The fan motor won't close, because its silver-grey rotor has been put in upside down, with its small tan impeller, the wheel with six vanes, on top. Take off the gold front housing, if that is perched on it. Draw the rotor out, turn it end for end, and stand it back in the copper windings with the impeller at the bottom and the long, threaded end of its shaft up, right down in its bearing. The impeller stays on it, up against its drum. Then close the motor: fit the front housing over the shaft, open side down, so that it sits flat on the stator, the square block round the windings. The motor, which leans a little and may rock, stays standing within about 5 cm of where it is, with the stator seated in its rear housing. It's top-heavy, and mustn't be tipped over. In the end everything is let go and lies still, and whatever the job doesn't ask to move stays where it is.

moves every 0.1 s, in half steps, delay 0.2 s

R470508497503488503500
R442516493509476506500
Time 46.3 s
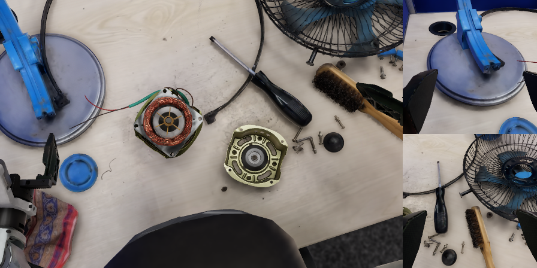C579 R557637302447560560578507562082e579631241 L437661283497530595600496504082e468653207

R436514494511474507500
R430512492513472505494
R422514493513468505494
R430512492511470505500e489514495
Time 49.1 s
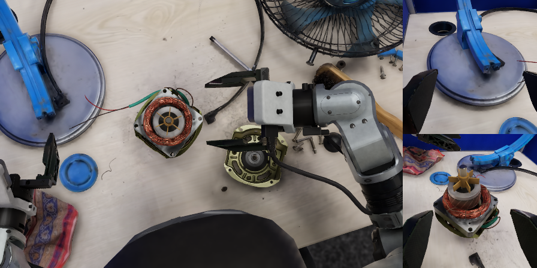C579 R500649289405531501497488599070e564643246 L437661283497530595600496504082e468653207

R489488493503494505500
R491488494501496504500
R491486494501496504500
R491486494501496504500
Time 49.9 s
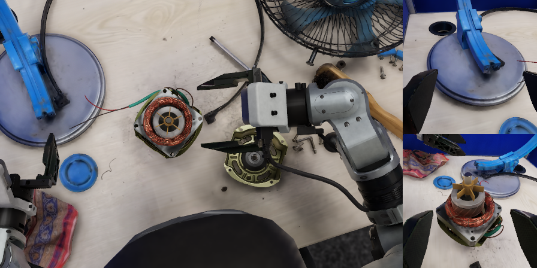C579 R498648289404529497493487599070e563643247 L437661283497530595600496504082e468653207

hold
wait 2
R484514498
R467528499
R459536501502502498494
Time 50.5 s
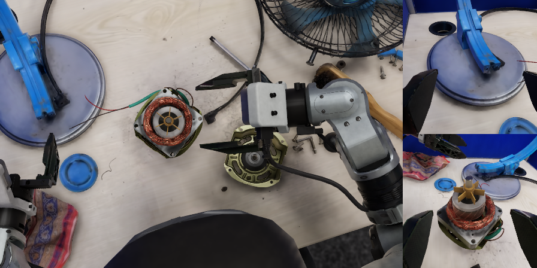C579 R497648288404527496492487599070e562644247 L437661283497530595600496504082e468653207

R461538501503502497494
R465528502
R467524503
R467520501
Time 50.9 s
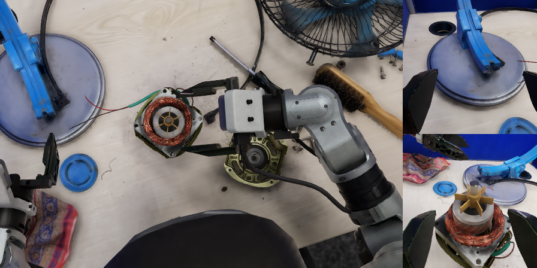C579 R490652287404526496492486599065e559645247 L437661283497530595600496504082e468653207

R467518501
R479514501500500498493
R492512500498500498493
R500508502
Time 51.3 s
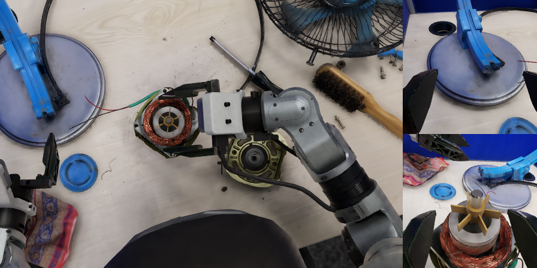C579 R484654287404526496492486599063e555646248 L437661283497530595600496504082e468653207

R500504502
R500504502
R500504500
R500504500500502498493
R500504500500502498493
hold
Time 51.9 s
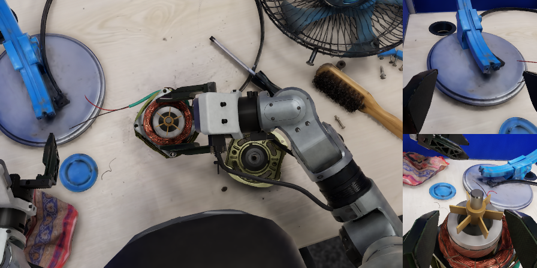C579 R484655287404527496492486599057e555646249 L437661283497530595600496504082e468653207

hold
hold
hold
R500500500500500500475
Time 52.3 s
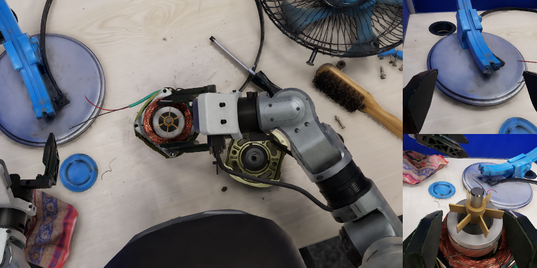C579 R484655288404528496492486599052e555646249 L437661283497530595600496504082e468653207

R500500500500500500475
R500500500500500500485
R500500498500498500485
R500500498500498500485
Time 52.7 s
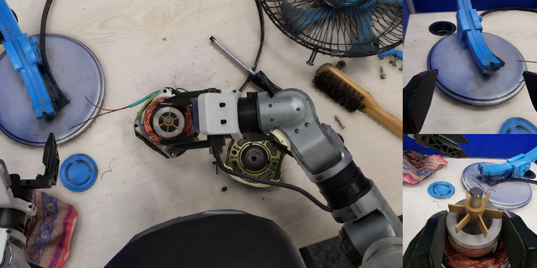C579 R484655288404528497493486599044e555646249 L437661283497530595600496504082e468653207

R501482496
R503466495
R504446493
R503434495
R504420493
R504412491
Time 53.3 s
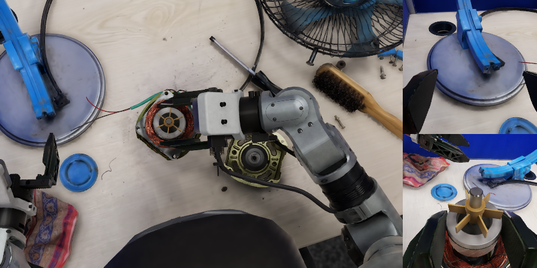C579 R485649286405530496492487599044e555645250 L437661283497530595600496504082e468653207

R507406489
R507408489
R506434493
R502462498509508496490 L514492503501508494494
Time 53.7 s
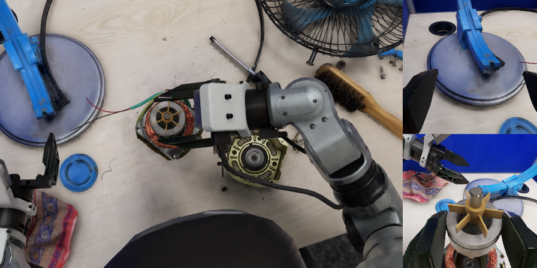C579 R485636285404529496492486599044e555643254 L437661283497530595600496504082e468653207

R501482506519512490490 L526484504505516487494
R497492512532518485490 L543472508509528479486
R496504518537520482490 L549462509512532476489
R497504514567500484490 L553460510512536474485
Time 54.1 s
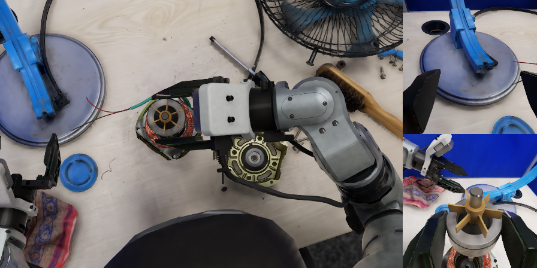C579 R485630284405532501494481598044e555641259 L439660283504530595600491499075e467652207

R497498512595478487490 L556460508512536472490
R496490507613460489490 L556460508512536472485
R493488505615454489490 L554462508511534470489
R495488503617452489490 L550460505510534472485
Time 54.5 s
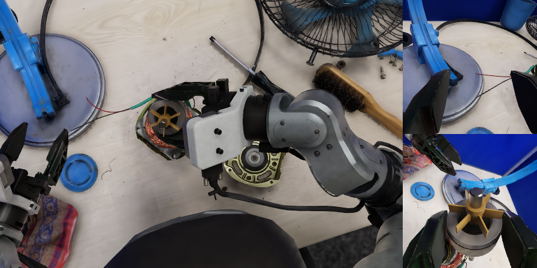C579 R485631285409540512487444582044e561637261 L449653285528521594595478477055e463652210

R497492503616454487490 L549458503510536472489
R497490503618454488490 L543454501510536472493
R497490503616454487490 L541450501509536471500
R499494506616454487490 L535444498509536471500
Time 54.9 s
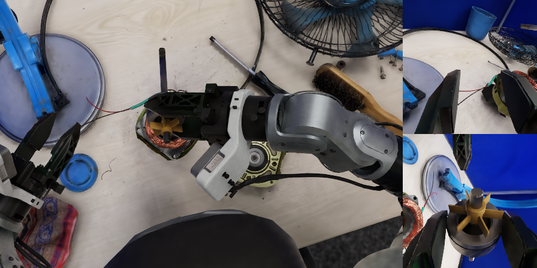C579 R485630284409540513464409521044e568631262 L458646286549509586583465456038e460652214

R501494506614454487490 L530442494511536470500
R502496511614456485490 L526440492511536470500
R503494513614458485490 L526438492511536470500
R503490515577474493490 L516456493506524481500
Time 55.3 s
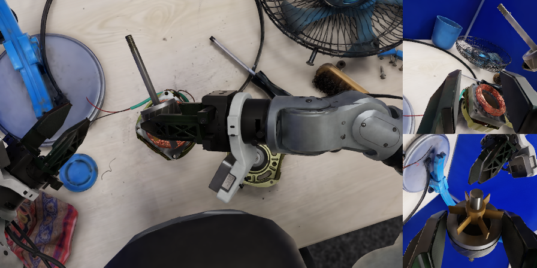C579 R484631282409539511462429441044e570625265 L464635285569492572562455436037e456650220

R503486515571476493490 L514462493506522483500
R501482515569476495490 L513462495506522483500
R500484516573476494490 L515456495508522481500
R500484516549486499490 L511472496505516487500e485490505
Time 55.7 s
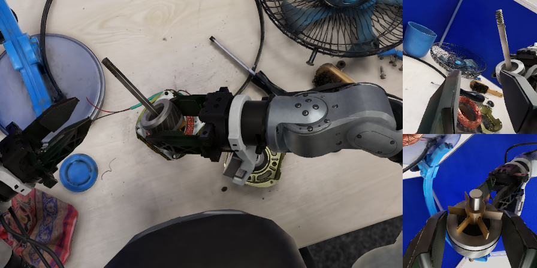C579 R485632282409540511474467409044e570622267 L467628284577482561547452426037e453648224

R501486515526496502490 L509476496505514489500e484490500
R501484515511502505490 L509476498504512491500
R499482512505502505490 L509474498505512489500
R499482512505502505490 L507476497504510491500
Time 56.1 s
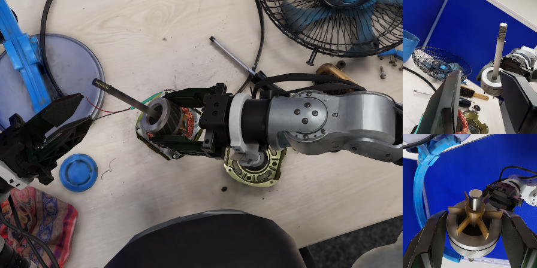C579 R485633282409540512480485403044e571621267 L469624284581475554537450422037e451647225

R499484514505502505490 L507478497504510491500
R499486514503504505490e505484503 L507478497506510493500
R499488512e505482503 L506478499506510493500
R499494504 L504482499504508493500e487492503
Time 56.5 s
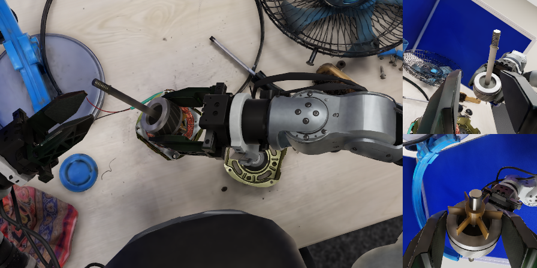C579 R485632282409539513480486403044e571621267 L470622283582472550532450419037e450647227

R499500496 L500486498503506495500e488492499
L500488498
L500492500
L498492500
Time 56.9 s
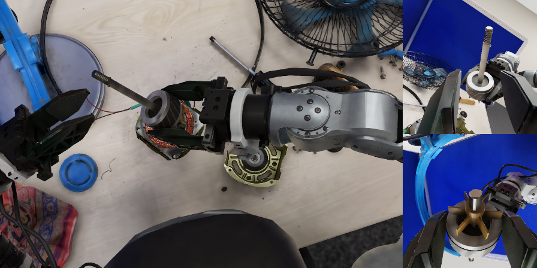C579 R485630284409538514479487403044e571619268 L471620283583469546527450418037e449646227

L498494500
L498492500
L498494500
L500494500
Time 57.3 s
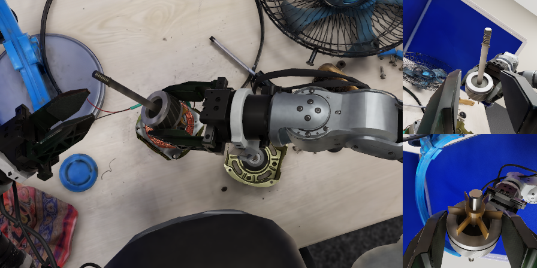C579 R485631283409538514479487403044e571619268 L471620283583468546526450417037e449646227

L498498502
hold
hold
hold
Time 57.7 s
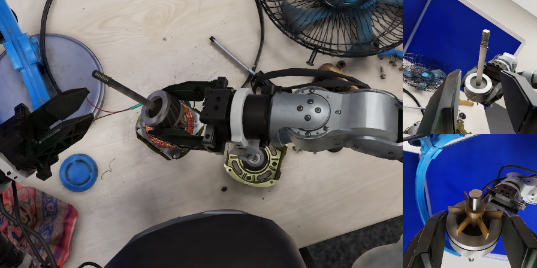C579 R485630284409538515479487403044e572619268 L471619283583468545526450417037e449646228

hold
L521490507502498500490
L536484512504498501490
L539482509504500501495
L533486509
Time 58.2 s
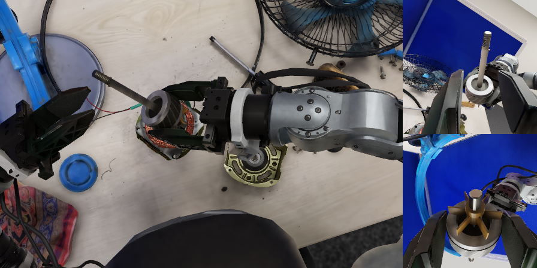C579 R485630284409538515479487403044e572619268 L472618284583467546527451417030e450646228

L531490509
L529492509
L521496507
L517496506
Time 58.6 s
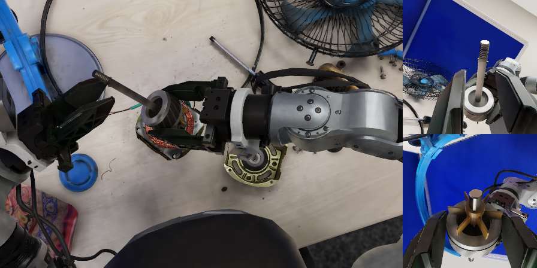C579 R485630284409538515479487403044e572619268 L477616286582467546527452416027e453647231

L517496506
L520494504
L521494505
L521494505
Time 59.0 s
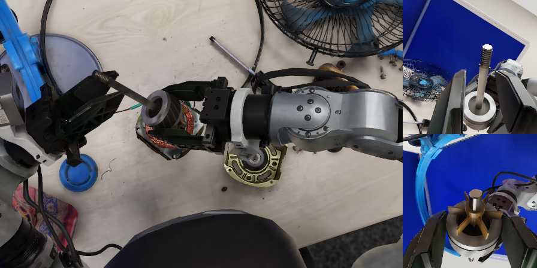C579 R485630284409538515479487403044e572619268 L480615287582467546528452417027e455647233

L516498504
L510500500500502500493
L506500499500502500493
L506500499
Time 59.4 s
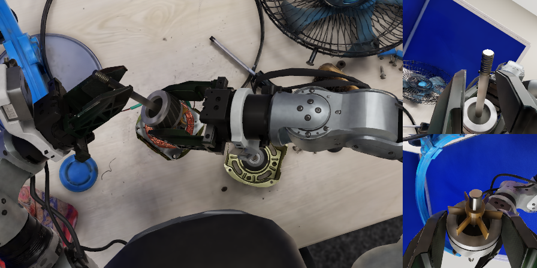C579 R485630284409538515479487403044e572619268 L482614288582467546527452416026e456647234

L506500499
L506500499
L504500499
L502500498500500498495
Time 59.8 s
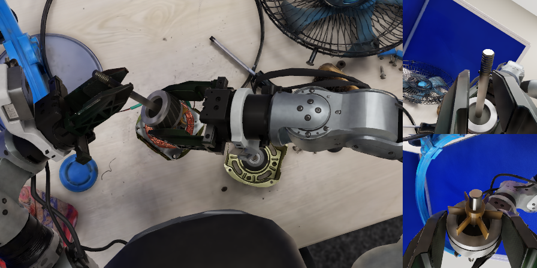C579 R485630284409538515479487403044e572619268 L482614288582467546527452416021e456647234

L502500500500500498495
hold
hold
hold
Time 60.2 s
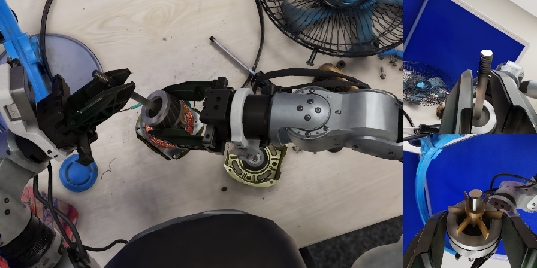C579 R485630284409538515479487403044e572619268 L483614288582466545527453416017e457647235

hold
L498502500498500500484
L498500500500500500484
L500500498500502500494
L500500498500502500494
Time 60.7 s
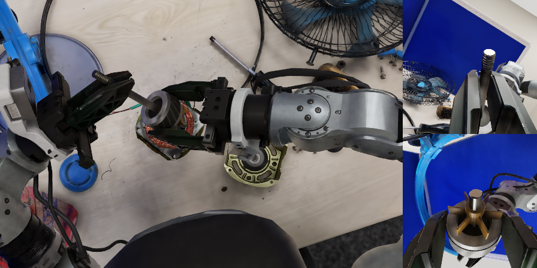C579 R485630283409538514479487403044e572619268 L483614288582466546527452416008e457647234

L500500498500500500494
hold
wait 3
R500500500502500500522
R500500502502500500522 L502500498
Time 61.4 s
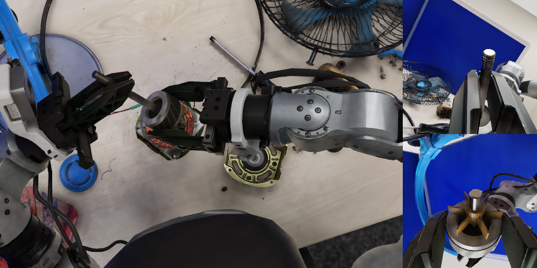C579 R485630283409538514479487403044e572619268 L483614288582467546527452416008e457647234

R521496497500500498515
R543490493 L500494500
R556482488 L500496500502500502493
R553474483 L502498498503502503493
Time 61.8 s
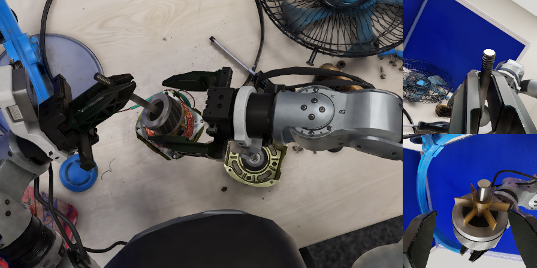C579 R487630284409538516478488403064e573617266 L483615288583467546527451417008e457647234

R532478487459512509500 L508502492509500516493
R510484490421528515500e510480490 L516508485514500528494
R499494494391540519500 L518514482516496538494
R503506497382544516500 L519516480518496539494
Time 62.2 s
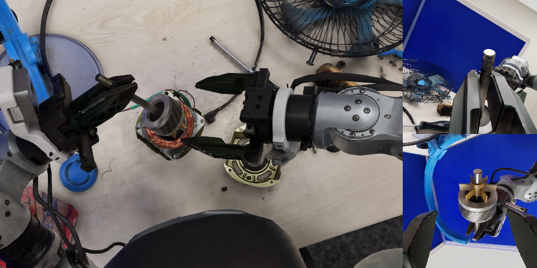C579 R495626282409538515474476406064e580611260 L484615287584470544529456415008e456647234

R501508496379546518500 L518516482518496539494
R503508497379546518500 L518516484518496539494
R501508496377546517500 L519520490517496541494
R501508496377544517500 L518524494517496541494
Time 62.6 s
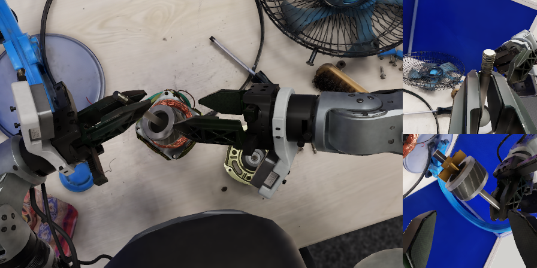C579 R495624283409538515460423450064e581611260 L487617283589486543538473412008e452646231

R500506492379542520500 L518528504518496539494
R500508492379544518500 L518530510518494539494
R500506492379544518500 L517534516518494539494
R500506492381544518500 L516536520518494537493
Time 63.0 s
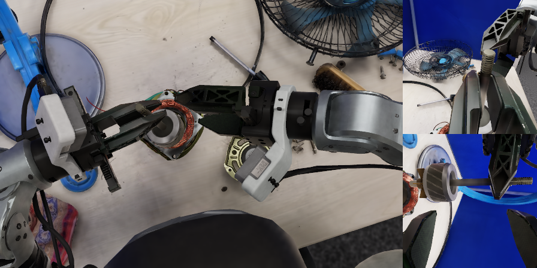C579 R495624284408537515467409524064e581613259 L491622282590503543543492410008e449645230

R502508492382544516500e489530504 L508542520513494525494
R501508494382544516500e483530511 L500544516509494516494
R519532488413540511495 L495532513505494507493
R539558482444536502495 L493514511503496505494
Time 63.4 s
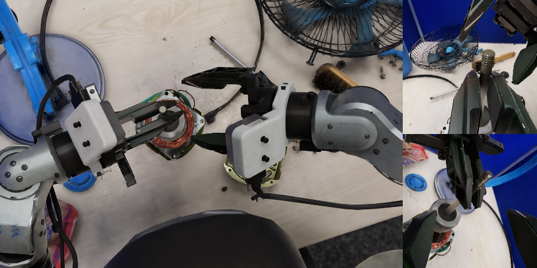C579 R495624285408535514496454588064e580617257 L494629284588516544543508410008e448644229

R534546485475524501500 L492502506
R529538488485522503494 L492502506
R535546489483526502494 L492502508
R529538490487522501500 L492502508502494502494
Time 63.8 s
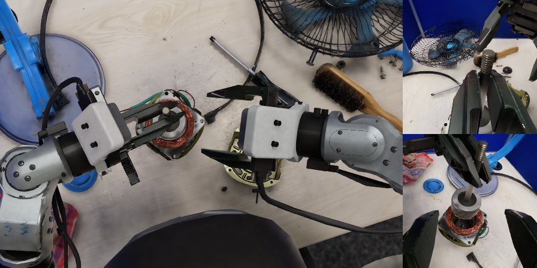C579 R501634283411540521514479597057e582620250 L494631284588517544543509410008e448645227

R528536492489522502494 L492500506
R533546489487526503494e515490442 L495500503
R529540488487522503500e513486452 L498498502
R529542488487522503494
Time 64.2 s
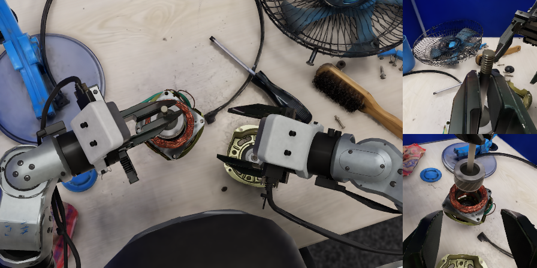C579 R508643281416544531530490595050e585621241 L494632285587517546545510411008e448645227

R536550486483526502494
R530546486484522500500
R530544486485522501493
R535554483481526502494
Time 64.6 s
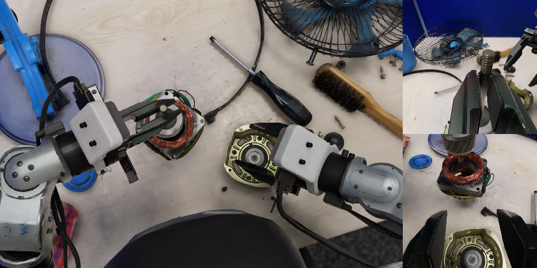C579 R514651280420546538542497591044e586620232 L494631285587517546545510411008e448645227

R531548480483522502500
R529544482483522502494
R529544482481524502494e497492475
R525540481481522502500e498492481
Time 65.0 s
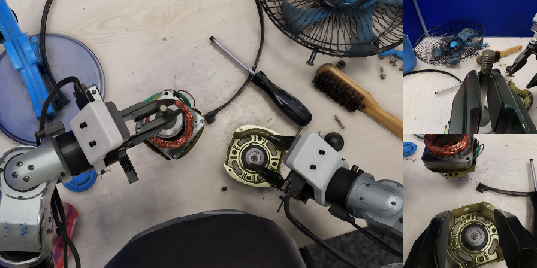C579 R521659278426550546555506583036e585620225 L494631285587517546545510411008e448645227

R520534482479524501500
R519530480477526503500
R515528479477524503500
R513524478475528503500
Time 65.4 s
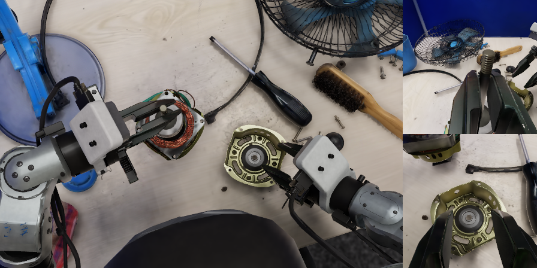C579 R525665278433554551566511575033e585619223 L494631285587517546545510411008e448645227

R513520480473532502500
R505512479479524503500
R502506482479524503500
R502504484475530503500
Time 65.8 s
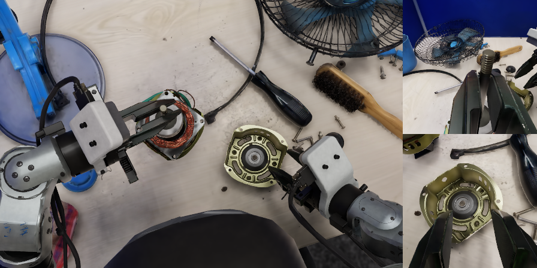C579 R529668277442560555577519561033e584621220 L494631285587517546545510411008e448645227

R502502482469536503500
R502500482469536503500e499508506
R502502480469536503500e498508508
R501502478469536503500
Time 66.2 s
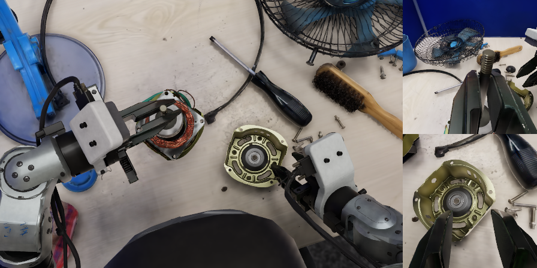C579 R531669276453567557587525542033e583623220 L494631285587517546545510411008e448645227

R501504478466536505500
R501504478466536505500
R503504478467538503500
R503504478469538503500
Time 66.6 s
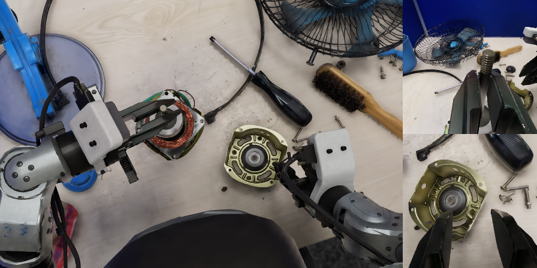C579 R532669276466576555594530518033e582626222 L494631285587517546545510411008e448645227

R497504477476524505500
R495504476485510505500
R494504480491502504500
R494504482493500503500
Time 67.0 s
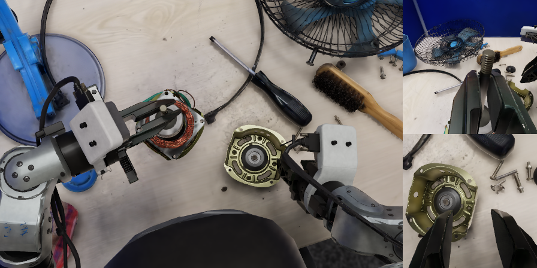C579 R533669275475582551595531496033e580629225 L494631285587517546545510411008e448645227

R495504485493500503500
R495504485494502501500
R495502487
R498502491
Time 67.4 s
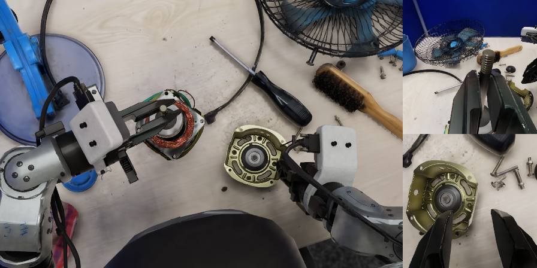C579 R533669274475583550595532495033e580629224 L494631285587517546545510411008e448645227

hold
hold
hold
hold
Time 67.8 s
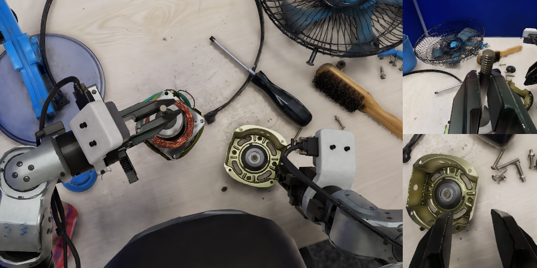C579 R533669273475584548595532494033e580629224 L494631285587517546545510411008e448645227

L500506500
L502512502
L502514502
L503518503
L504518501502502500493
L504516501
L503516503
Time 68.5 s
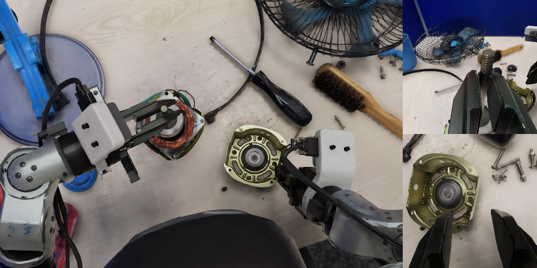C579 R533669273475584548595532494033e580629224 L494634286587517547546511412008e449646226

L502518502
L502518500
L502518500
L502518500
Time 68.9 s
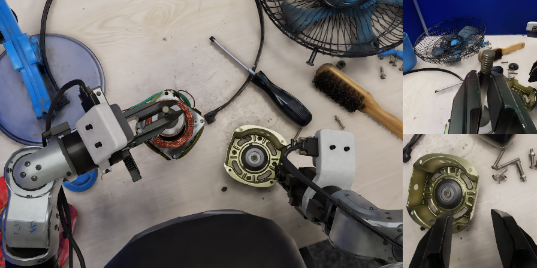C579 R533669273475584548595532494033e580629224 L494636286587517547545512412008e449646225

L502518500
L502518500
L502518500
L502516500
